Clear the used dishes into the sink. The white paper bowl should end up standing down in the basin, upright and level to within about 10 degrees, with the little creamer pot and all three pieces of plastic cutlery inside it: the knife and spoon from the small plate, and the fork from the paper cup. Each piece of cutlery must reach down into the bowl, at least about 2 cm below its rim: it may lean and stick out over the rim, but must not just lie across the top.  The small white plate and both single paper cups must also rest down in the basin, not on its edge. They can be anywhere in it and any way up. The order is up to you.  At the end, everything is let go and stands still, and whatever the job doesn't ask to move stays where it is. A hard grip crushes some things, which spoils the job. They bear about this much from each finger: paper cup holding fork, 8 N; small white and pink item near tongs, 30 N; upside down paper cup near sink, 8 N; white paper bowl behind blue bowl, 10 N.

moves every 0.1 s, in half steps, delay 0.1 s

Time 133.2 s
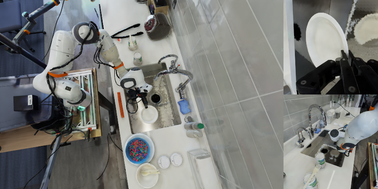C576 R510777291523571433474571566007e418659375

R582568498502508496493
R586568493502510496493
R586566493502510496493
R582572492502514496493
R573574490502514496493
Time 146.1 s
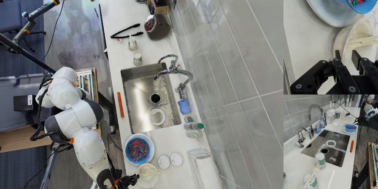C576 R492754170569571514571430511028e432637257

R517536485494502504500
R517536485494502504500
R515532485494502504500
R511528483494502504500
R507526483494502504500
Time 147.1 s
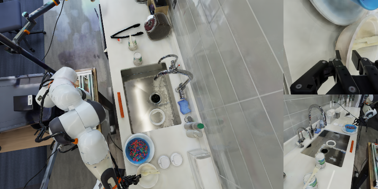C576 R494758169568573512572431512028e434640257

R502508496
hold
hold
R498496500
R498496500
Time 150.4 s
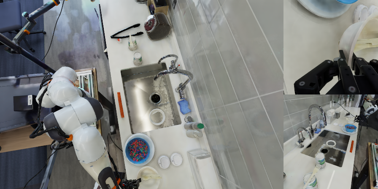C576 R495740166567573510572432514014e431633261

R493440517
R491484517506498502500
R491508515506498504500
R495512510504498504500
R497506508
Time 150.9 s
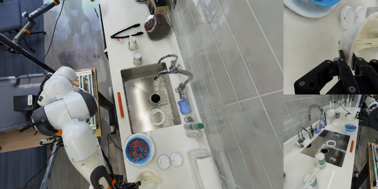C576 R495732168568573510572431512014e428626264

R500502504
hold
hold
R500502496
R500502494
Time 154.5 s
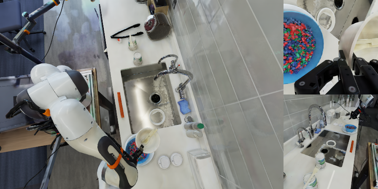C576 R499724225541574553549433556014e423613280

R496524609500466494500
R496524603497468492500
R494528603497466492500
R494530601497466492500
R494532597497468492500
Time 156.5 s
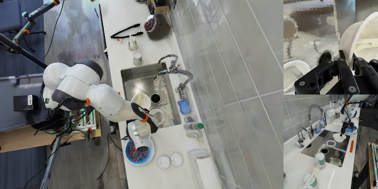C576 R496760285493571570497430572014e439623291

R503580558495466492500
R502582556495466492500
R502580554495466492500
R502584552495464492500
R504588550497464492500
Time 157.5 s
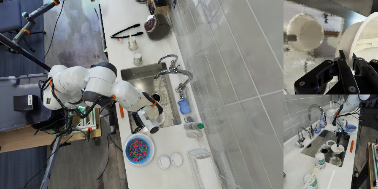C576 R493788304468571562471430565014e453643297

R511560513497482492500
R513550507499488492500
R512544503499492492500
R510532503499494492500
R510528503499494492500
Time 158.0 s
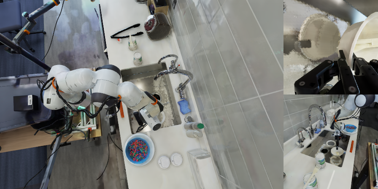C576 R493797304464572560468430564014e456651298

R510526505499496492500
R512526505499496490500
R513526507499496490500
R511526507501496492500
R511524509501496492500
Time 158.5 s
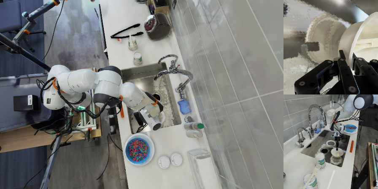C576 R493801304464572559467431564014e457654298

R513520507501498492500
R513514507501498492500
R513508507501498490500
R513506509501498490500
R513504509501498490500
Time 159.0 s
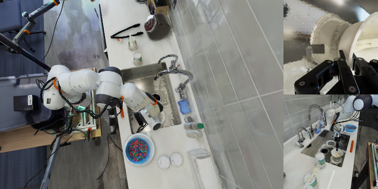C576 R493802304463572559467431564014e458656298

R513504509501498490500
R509502509501500492500
R506498506
R502498504
R500496502
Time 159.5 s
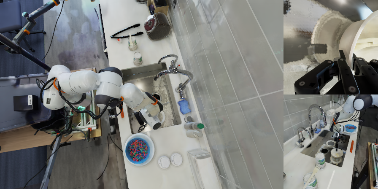C576 R495804305466573559464432564014e458656298

R498496502
R498494502
R496494502
R496494502
R498494502
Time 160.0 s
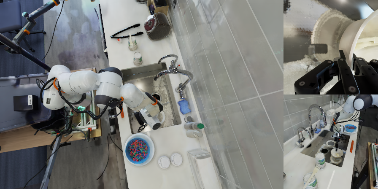C576 R495804305467573559464432564014e458656298

R498494502
R500496502
hold
hold
hold
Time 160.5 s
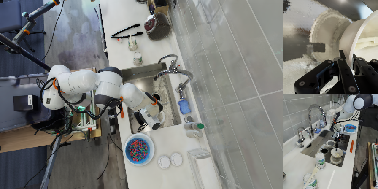C576 R495803305467573559464432564014e458655298

hold
R500502500500498502516
R500502500500498502516
R500502500500498502513
hold
hold
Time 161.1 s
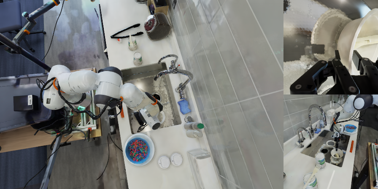C576 R495803305467573559464432564030e458655298

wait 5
R498502496
R498504496
R498504496
R512472471
R528438446
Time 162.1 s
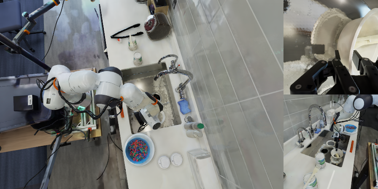C576 R495802305465573559463431563030e457654298

R532412447494506498500
R529396462490510495500
R506382506483514493500
R483370541479516494500
R460370575475516492500
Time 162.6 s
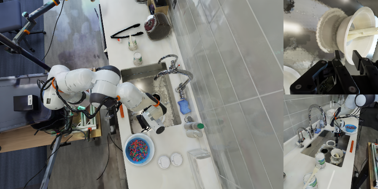C576 R501788298469577556466436569030e453644300

R447372596471518490500
R436378609471518488500
R431384612471520488500
R428388610473522488500
R428392608473522488500
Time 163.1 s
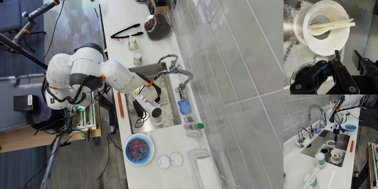C576 R497768317476586544470450581030e438622312

R432396606475522488500
R434398603473520488500
R438400603473520486500
R444402605473520486500
R450406608475520486500
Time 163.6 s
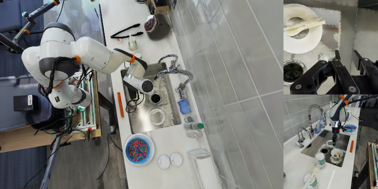C576 R489752339484594530478467592030e418607318

R458410610477520486500
R468424601479518486500
R477436590483516487500
R484446579485514487500
R492456577487512489500
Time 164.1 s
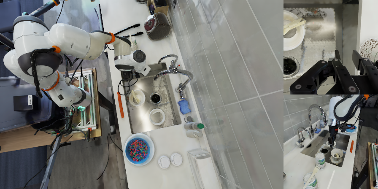C576 R485739360491598517485482597030e405601318

R502458580489512489500
R507460586489510491500
R507464590489510493500
R507468592490510495500
R507476588490508497500
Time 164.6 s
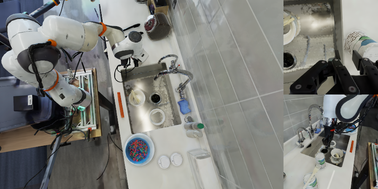C576 R486732374497599510490490599030e403600320

R507488566492506499500
R506494556492506499500
R506496548492504499500
R503496544492504499500
R501494542494504500500
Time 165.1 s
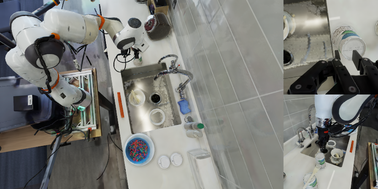C576 R488729386499600504494496600030e404602325

R499496538494502500500
R499496532
R496496528496502500500
R496498526
R496496524496502500500
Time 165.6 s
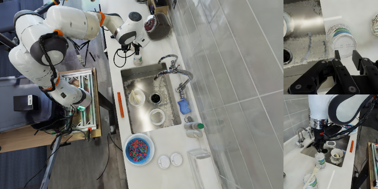C576 R489728391499600501496499600030e406603328

R494496525
R494498521
R493500515
R493500511
R492500507
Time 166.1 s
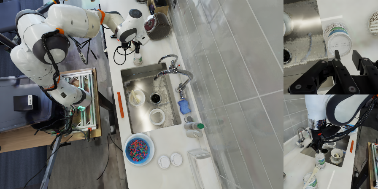C576 R490727394500600500497500600030e407604330

R491500507
R491500507
R492498507
R494498504
hold
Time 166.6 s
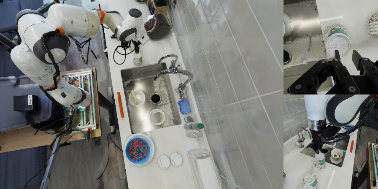C576 R489728395499600500497500600030e407604330

hold
hold
hold
R500506496500500498540
R501514492500500498540
R501522490500500498540
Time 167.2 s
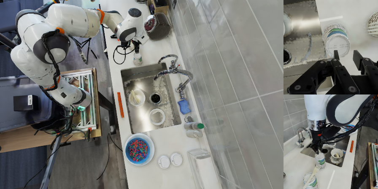C576 R489728395499600500497500600043e407604330

R501530488500500500540
R503534486502500498531
R505534486502500498522
R507552489504500498512
R508564493
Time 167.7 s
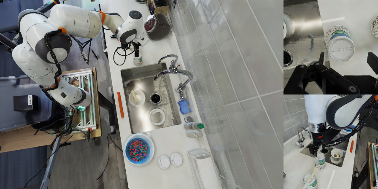C576 R488732393498600498497502600084e408605332

R506572496
R506556500
R504548502506498498500
R504540504506498498500
R504536504508498497500
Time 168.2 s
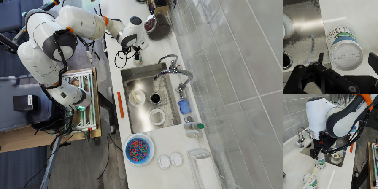C576 R489742392499600497497503600084e411608335

R502534504508500497500
R502532504508500497500
R500530504508500497500
R500528504508500499500
R500526504508500499500
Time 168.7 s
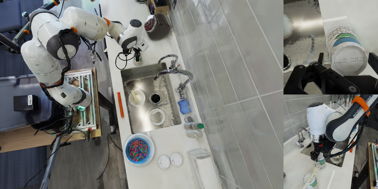C576 R489746392499600496497504600084e413610337

R500522504508500499500
R500518504508500499500
R500512504508500499500
R502508506508500499500
R502506506510500499500
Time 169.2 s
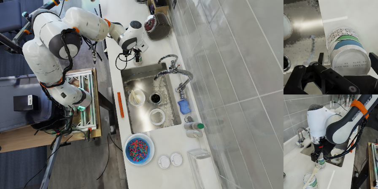C576 R489748392499600496497504600084e414611338

R502506506510500497500
R502506506508500497500
R500506502506498500500
R498506500
hold
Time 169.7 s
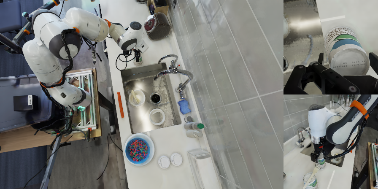C576 R489749392499600499497501600084e414611338

hold
hold
hold
hold
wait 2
R500498500500500500484
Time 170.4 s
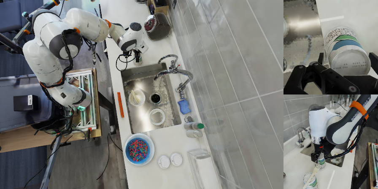C576 R489749392500600500497500600084e414611338

R500498500500500500484
R500510500500500500487
R500522500
R500534500
R500542500
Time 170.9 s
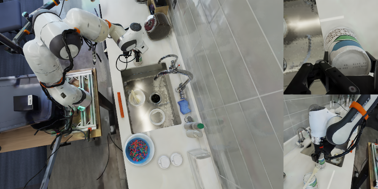C576 R489751392500600500497500600068e415611338

R502534500
R502528500
R500526500
R500526500
R500502500
R500478500
R500454500
R500430500
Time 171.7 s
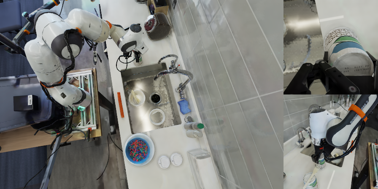C576 R489751393500600501497499600068e415611338

R498436496
R495450492
R493470491
R493484487494500502500
R493490487494500502500
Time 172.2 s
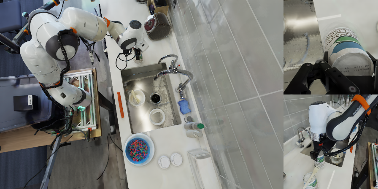C576 R489744394500600502497498600068e412609336

R497490488
R499490492
R500492498
R500496500
hold
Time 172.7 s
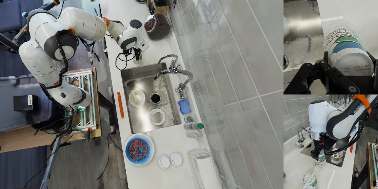C576 R489743392499600500496500600068e412608335

hold
hold
hold
hold
R510500473500498500500
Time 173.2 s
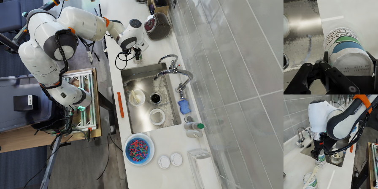C576 R489743392500600500497500600068e412608335

R522500444500496500500
R527500430500494500500
R529502415500490500500
R529502411502488500500
R526502418504486500500
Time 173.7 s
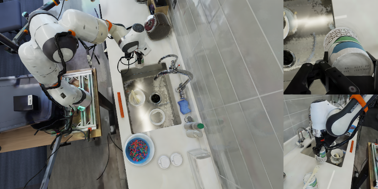C576 R494744381499600498495502600068e413608332

R528514422504486500500
R530524423504484498500
R525528440506486498500
R528548452506486498500
R529568462506484498500
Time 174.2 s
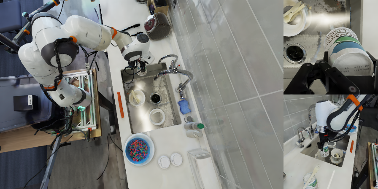C576 R499746366498600497488503599068e416608329

R528572474506486498500
R529588484506486498500
R529598492508486497500
R530596498508486497500
R534600501508486497500
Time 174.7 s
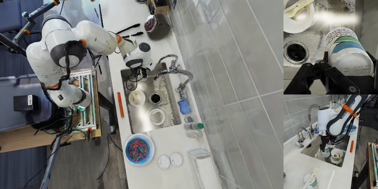C576 R501759359498600497480503598068e423613332

R536604503508488497500
R535600505508488497500
R533604505506490498500
R531604506506492496500
R531600508508494495500
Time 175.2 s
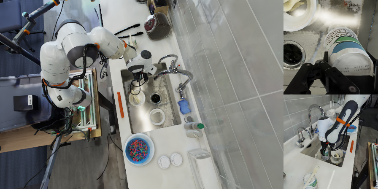C576 R503775358498600496473503596068e432622335

R527576508508496495500
R523568508508498497500
R521558510508498497500
R521554512508498497500
R519550511508500495500
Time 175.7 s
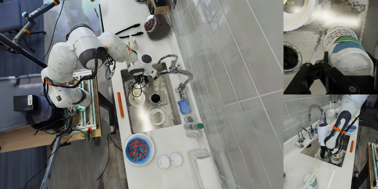C576 R505785358498600497471503596068e437630338

R517546509508500495500
R517542509508500495500
R515538509508500497500
R515536509508500497500
R515536509508500495500
